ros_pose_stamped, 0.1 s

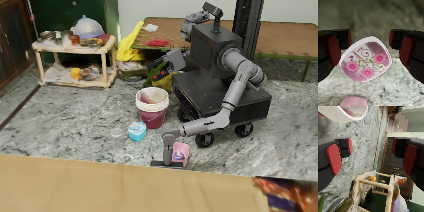R 283 -439 344, 93 0 -36, 36 -1 93, 106. L 537 526 45, 6 3 -100, 91 -42 5, 106. Camera 911 1474 1402, -28 -78 -56, -94 34 0
right_pose: {position: {x: 0.2833, y: -0.4389, z: 0.3441}, orientation: {x: 0.587, y: 0.581, z: 0.403, w: 0.395}}
right_gripper: {position: 0.1060}
left_pose: {position: {x: 0.5374, y: 0.5264, z: 0.0454}, orientation: {x: 0.842, y: 0.538, z: 0.035, w: 0.005}}
left_gripper: {position: 0.1060}

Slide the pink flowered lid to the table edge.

right_pose: {position: {x: 0.2823, y: -0.4408, z: 0.3431}, orientation: {x: 0.587, y: 0.582, z: 0.402, w: 0.395}}
left_pose: {position: {x: 0.5351, y: 0.5271, z: 0.0315}, orientation: {x: 0.843, y: 0.538, z: 0.031, w: 0.001}}
left_gripper: {position: 0.1057}
